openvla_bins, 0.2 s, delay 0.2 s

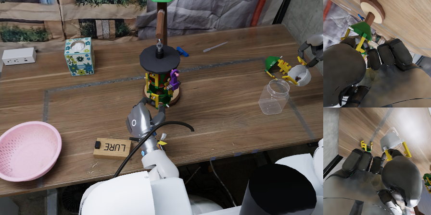R 521 -156 1061, -6 74 67, 9 67 -73, 8, tips -69 -145 229, -69 -163 230, -35 -137 137, -14 -139 133, 0 -145 126. L -14 -12 1005, 40 -27 87, -88 -39 28, 8, tips -73 151 211, -74 167 212, -43 145 119, -22 148 118, -5 154 112. Camera 968, 0 -62 -78

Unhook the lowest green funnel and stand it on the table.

120 130 131 132 136 101 0 128 128 128 128 128 128 128 128 128 128 128 128 128 128 128 128 128 128 128 128 128 0 128 128 128 128 128 128 128 128 128 128 128 128 128 128 128
